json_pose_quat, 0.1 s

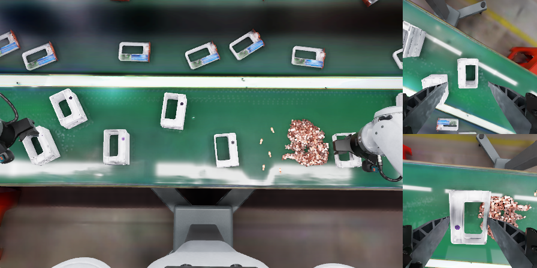R 300 -399 72, 0 0 -100, -6 100 0, 64. L 304 492 135, 0 0 -100, -48 88 0, 81. Camera 166 13 1000, 18 0 -98, 1 -100 0
{"right": {"position": [0.300, -0.399, 0.072], "rotation": [0.002, 0.032, -0.999, 0.002], "gripper": 0.064}, "left": {"position": [0.304, 0.492, 0.135], "rotation": [0.000, 0.247, -0.969, 0.000], "gripper": 0.081}}

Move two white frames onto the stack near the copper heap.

{"right": {"position": [0.301, -0.331, 0.078], "rotation": [0.002, 0.045, -0.999, -0.002], "gripper": 0.052}, "left": {"gripper": 0.083}}
